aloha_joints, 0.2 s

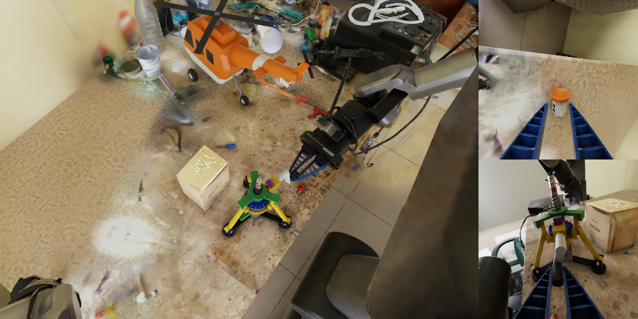R joints 1 -50 38 -79 31 -54 -37, 221 -115 90, 25 93 -26, 94 -29 -16, 14. L joints -61 50 -98 -48 -97 -16 138, 527 395 31, 48 8 -87, 85 21 49, 29. Camera 156 215 733, 27 -40 -88, -82 -57 0
[-1.068, 0.877, -1.718, -0.835, -1.688, -0.278, 2.400, 0.29, 0.010, -0.878, 0.671, -1.371, 0.547, -0.946, -0.639, 0.14]

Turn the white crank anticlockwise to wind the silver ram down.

[-1.093, 0.922, -1.751, -0.915, -1.793, -0.276, 2.280, 0.35, 0.010, -0.878, 0.672, -1.371, 0.547, -0.946, -0.639, 0.00]
